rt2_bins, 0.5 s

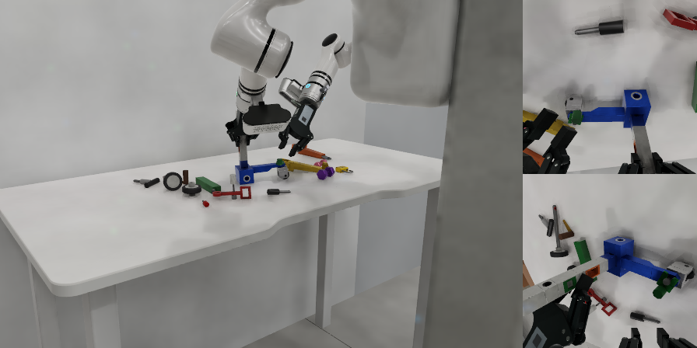R 324 -7 94, -18 69 -70, -37 -71 -60, 25. L 414 62 106, 61 -35 -71, 44 90 -6, 18. Camera -465 763 318, 73 -63 -26, -65 -76 0

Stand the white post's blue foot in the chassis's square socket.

0 128 128 128 128 128 128 153 128 127 116 128 128 128 255
